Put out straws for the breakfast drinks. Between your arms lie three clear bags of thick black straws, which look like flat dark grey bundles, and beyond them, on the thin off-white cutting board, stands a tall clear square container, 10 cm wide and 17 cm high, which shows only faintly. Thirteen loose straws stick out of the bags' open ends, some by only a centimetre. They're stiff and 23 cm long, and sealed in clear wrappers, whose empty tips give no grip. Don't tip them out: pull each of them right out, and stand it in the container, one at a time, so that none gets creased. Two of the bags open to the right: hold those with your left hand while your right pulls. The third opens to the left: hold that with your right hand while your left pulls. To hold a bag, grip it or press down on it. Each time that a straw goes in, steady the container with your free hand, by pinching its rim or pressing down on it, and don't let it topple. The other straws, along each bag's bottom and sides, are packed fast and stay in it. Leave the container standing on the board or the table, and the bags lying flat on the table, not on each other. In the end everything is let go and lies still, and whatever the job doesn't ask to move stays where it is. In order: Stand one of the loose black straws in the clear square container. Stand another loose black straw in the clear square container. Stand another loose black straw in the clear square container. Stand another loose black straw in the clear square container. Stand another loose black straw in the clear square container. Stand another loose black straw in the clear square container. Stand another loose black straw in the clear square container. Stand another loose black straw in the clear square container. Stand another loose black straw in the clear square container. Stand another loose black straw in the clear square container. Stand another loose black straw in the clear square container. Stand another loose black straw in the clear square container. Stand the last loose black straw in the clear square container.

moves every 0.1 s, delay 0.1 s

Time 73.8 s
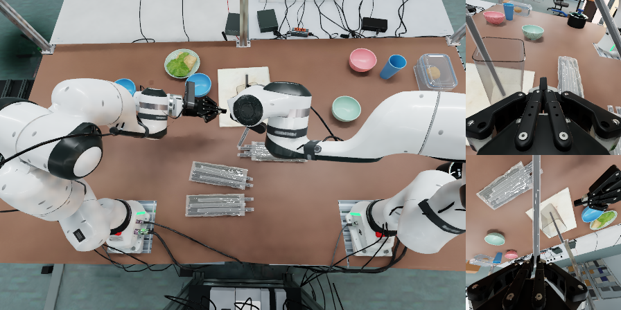C572 R526676365521575563411487545009e617596272 L489714368596530501506484401000e404603293

R494475538511482494492 L524478541500498492500
R495473540512481494492 L530480543500498492500
R498474540513481493492 L537485539500498492500
R501476539514481493492 L542488534500499493500
R504478538516482493492 L543491528500499493500
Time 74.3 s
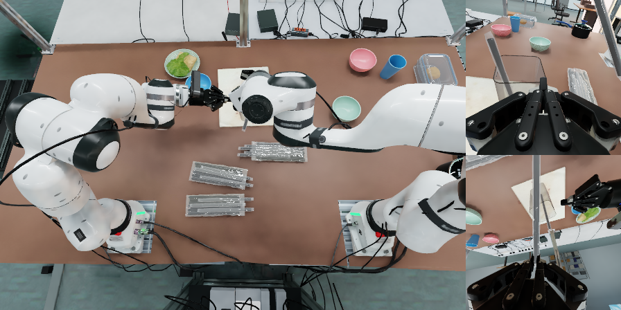C572 R522666380509561578403486522009e618596273 L497710380597523502506486401000e410608298

R506480537517482493492 L541492523499499494500
R509481536519484493492 L528490517499499495500
R511483532519486494492 L516487512498499496500
R511490521513490496492 L507484510498498496500
R511493517511492497492 L503481508498498496500
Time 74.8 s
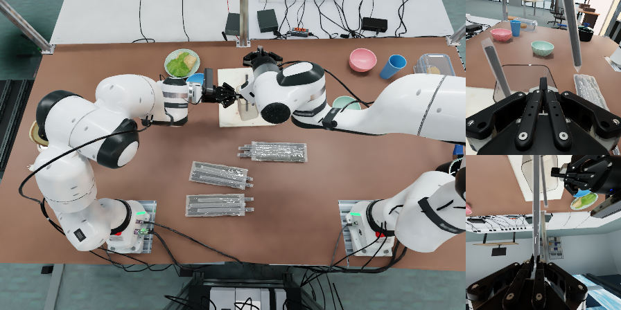C572 R521658397495538592400492498009e619597276 L508713385598521502505487401000e417615302

R509493515511493497492 L503480507498498496500
R509493514511494497492 L502481506498498496500
R509496513509495497492 L502483505498498497500
R509498512507496498492 L500487502
R508499510506496498492 L499490500
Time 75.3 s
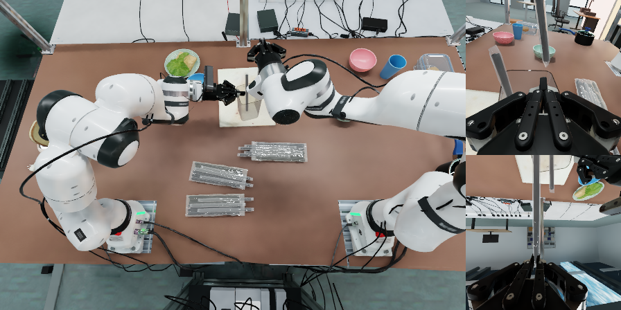C572 R523655403488523596401497488009e620597277 L509710387598519503506485401000e416615303

R508499509505497498492 L499494498
R508499508505497498492 L499497497
R508499508505497499492 L498501497
R508500507504498499492 L498503497
R508501505 L498503497
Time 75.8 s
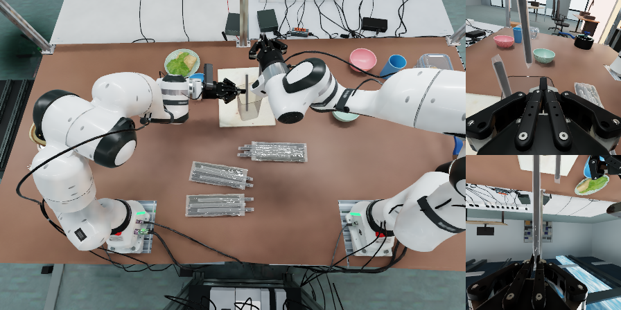C572 R523653407484515598401500484009e619597278 L510708387598517503506485401000e415614302

R507501502 L498502498
R507501501
R506500500
R506500500
R506500500
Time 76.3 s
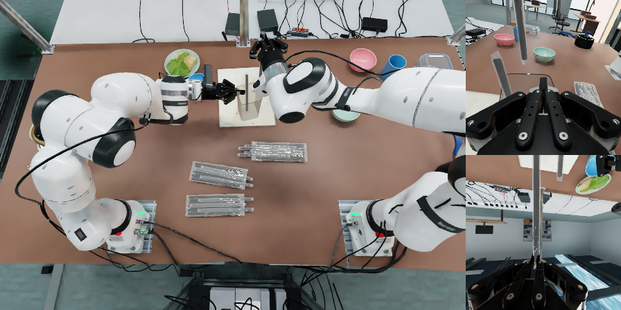C572 R524653408483514598401501483009e619597278 L509708387598518504507484401000e415614302

R506500500
R505501499
R503500498
R501499497
R501498497
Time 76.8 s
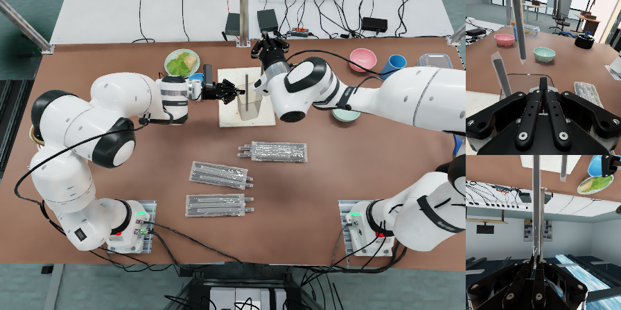C572 R525654409484514598401501484009e620597278 L509708387598518504507484401000e415613302

R501498497
R502498498
R502498498
hold
hold
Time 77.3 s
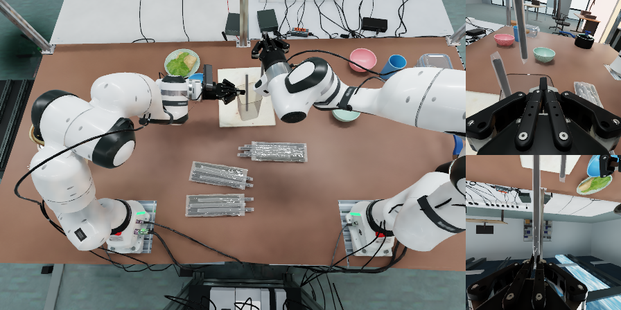C572 R525653408484514598401501483009e620597278 L509708387598518504507484401000e415614302

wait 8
R493500500 L499508499
R487500498 L497515498499500502500
R478500496 L496522498498500502500
R472499496 L497526498498501503500
R471501498 L498528499498501503500
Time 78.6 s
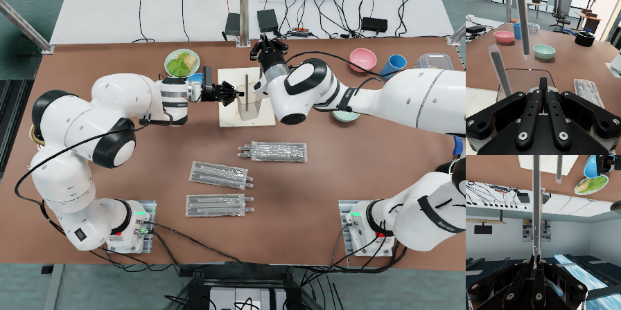C572 R523653406482514597402501482009e620597278 L508711386598520504507484402000e415614302

R472504501 L498529499497501503500
R478510504499503499492 L499521500498501502500
R483515505499503499492 L500515501
R488525506499503499492 L500515501
R491533505499503499492 L500515501
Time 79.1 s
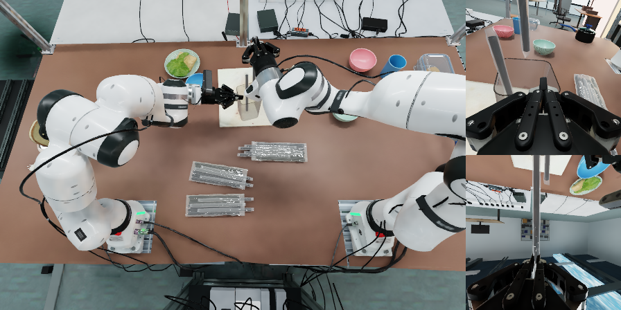C572 R517655404481514597402501480009e617598279 L507715385598521503507483402000e416615303

R492541505500503500492 L500515501
R492546504 L500515501
R493548503 L500515501
R494549502 L500515501
R495548501 L500515501
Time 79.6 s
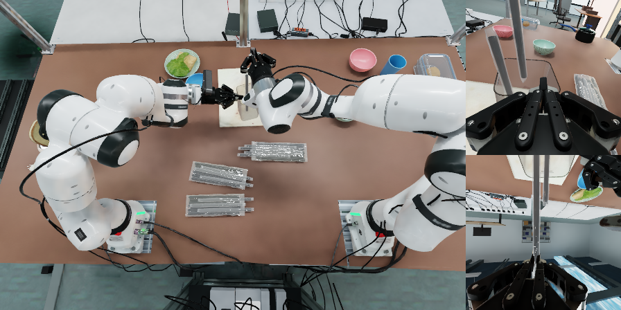C572 R516670405482515597402501482009e611601283 L507715385598521503507483402000e416615303

R495547500 L500515501
R495546500 L500515501
R495545500 L500515501
R495532500 L500515501
R495529500 L500515501
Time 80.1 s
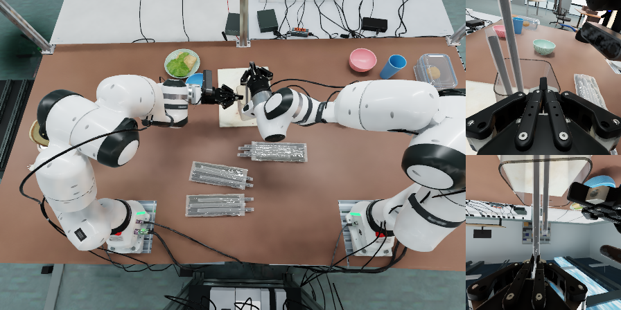C572 R516688405483516597402501482009e605606288 L507715385598521503507483402000e416615303

R495524500 L500515501
R495523501 L500515501
R495520501 L500515501
R495518501 L500515501
R494515501 L500515501
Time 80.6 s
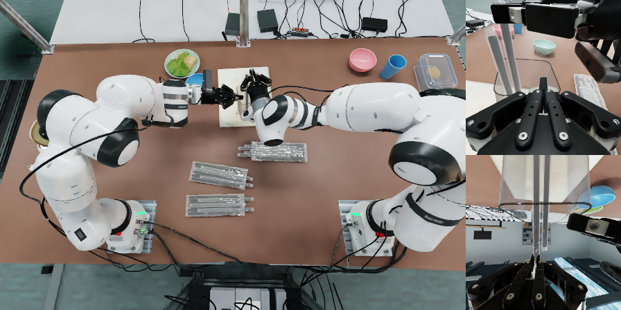C572 R516697405483516597402501482009e601609290 L507715385598521503507483402000e416615303

R494512501 L500515501
R494511501 L500515501
R494511502 L500515501
R494511502 L500515501
R494510502 L500515501
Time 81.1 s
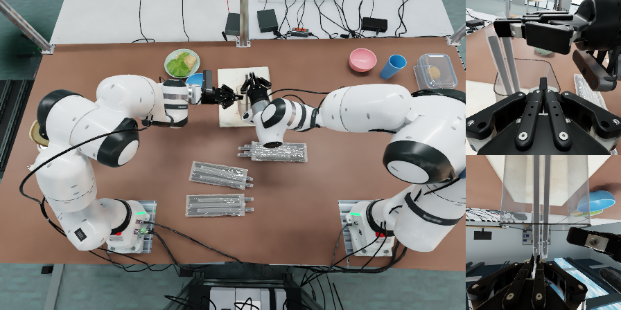C572 R516701405483516597402501482009e600611291 L507715385598521503507483402000e416615303

R493507502 L500515501
R493504502 L500515501
R493502502 L500515501
R493501502 L500515501
R493501502 L500515501
